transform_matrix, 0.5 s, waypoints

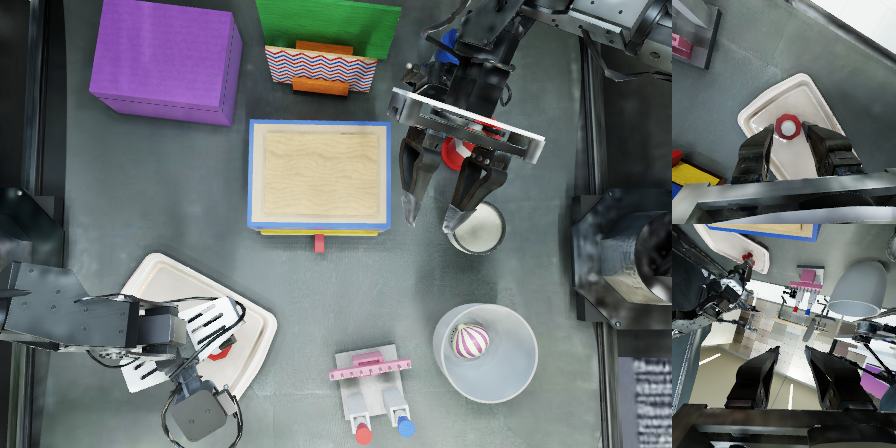R 38 -110 247, -86 31 -40, -19 -93 -31, 35. L -121 150 33, -29 -18 -94, -52 85 -1, 44. Camera -5 -1 700, 8 -3 -100, 0 -100 3
right matrix: 0.472 -0.193 -0.860 0.038 0.190 -0.930 0.313 -0.110 -0.861 -0.311 -0.402 0.247; gripper: 0.035
left matrix: -0.802 -0.523 -0.288 -0.121 -0.489 0.853 -0.184 0.150 0.342 -0.007 -0.940 0.033; gripper: 0.044

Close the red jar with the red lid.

right matrix: 0.456 -0.211 -0.865 0.036 0.184 -0.928 0.324 -0.110 -0.871 -0.307 -0.384 0.248; gripper: 0.036
left matrix: -0.862 -0.502 -0.076 -0.107 -0.470 0.845 -0.255 0.105 0.192 -0.184 -0.964 0.107; gripper: 0.021
